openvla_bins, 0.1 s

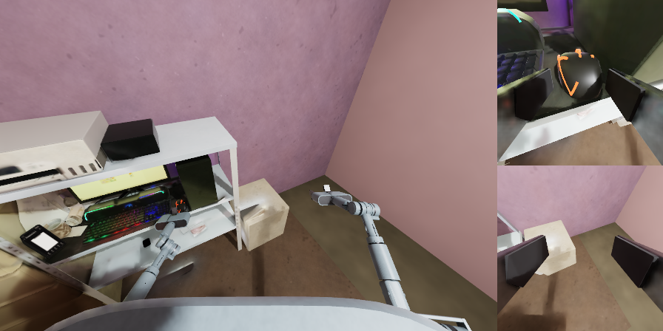R 405 157 929, -1 -3 100, 100 -3 1, 88. L -418 272 990, -14 -18 97, 99 -10 13, 71. Base. Camera 846, 0 -79 -61

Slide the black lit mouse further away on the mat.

128 128 128 128 128 128 254 127 128 129 128 128 129 203 128 128 128
